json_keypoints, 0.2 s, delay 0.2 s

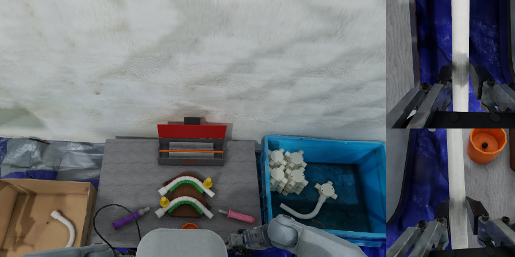R 201 -167 256, -2 50 -87, 99 10 4, 22. L 145 154 172, 6 -39 -92, -100 5 -8, 22. Camera -16 -6 1555, 49 -2 -87, 0 -100 2
{"right": {"points": [203.4, -226.5, 359.9, 180.5, -168.8, 255.1, 222.0, -164.8, 256.6]}, "left": {"points": [138.0, 200.6, 282.2, 123.9, 155.3, 170.0, 165.3, 153.1, 173.4]}}

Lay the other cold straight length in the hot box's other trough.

{"right": {"points": [329.1, -200.1, 402.2, 305.0, -134.0, 304.5, 324.9, -132.3, 302.8]}, "left": {"points": [204.1, 205.5, 374.9, 196.6, 147.7, 269.5, 216.4, 145.1, 271.4]}}
